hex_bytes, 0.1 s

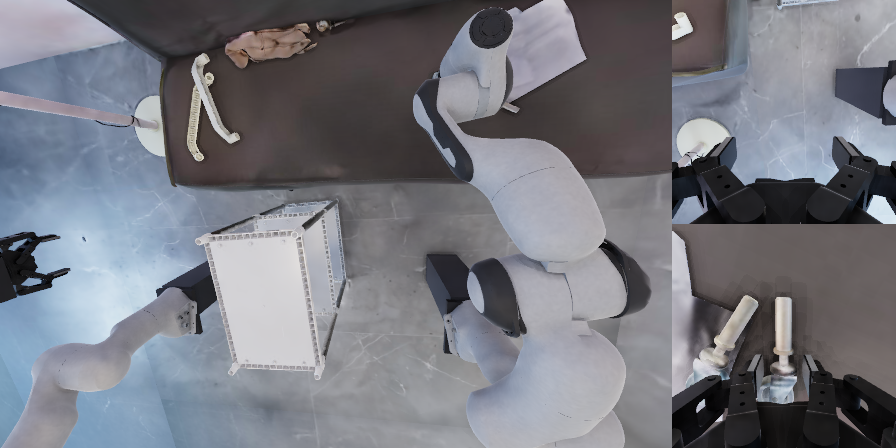R 187 846 234, 0 100 0, -91 0 -42, 36. L -823 466 -225, 0 100 1, 2 1 -100, 85. Camera 882, -16 96 -23, 99 17 0

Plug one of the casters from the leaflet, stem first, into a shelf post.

7FD80581B800800800924800800800800800800003
